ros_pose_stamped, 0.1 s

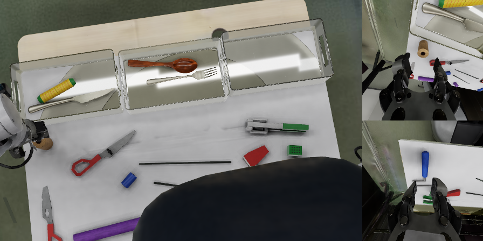R 135 -313 63, 1 -1 -100, -9 100 -1, 36. L 356 357 101, 0 1 -100, 32 -95 -1, 56. Camera 187 34 1117, 16 -2 -99, -15 -99 0
right_pose: {position: {x: 0.1350, y: -0.3134, z: 0.0634}, orientation: {x: -0.047, y: 0.999, z: -0.004, w: 0.003}}
right_gripper: {position: 0.0363}
left_pose: {position: {x: 0.3564, y: 0.3571, z: 0.1014}, orientation: {x: -0.987, y: -0.163, z: -0.002, w: 0.004}}
left_gripper: {position: 0.0555}

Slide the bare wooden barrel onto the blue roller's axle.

right_pose: {position: {x: 0.1358, y: -0.3116, z: 0.0553}, orientation: {x: -0.046, y: 0.999, z: -0.007, w: -0.001}}
right_gripper: {position: 0.0359}
left_pose: {position: {x: 0.3571, y: 0.3566, z: 0.0915}, orientation: {x: -0.987, y: -0.159, z: -0.002, w: -0.001}}
left_gripper: {position: 0.0561}
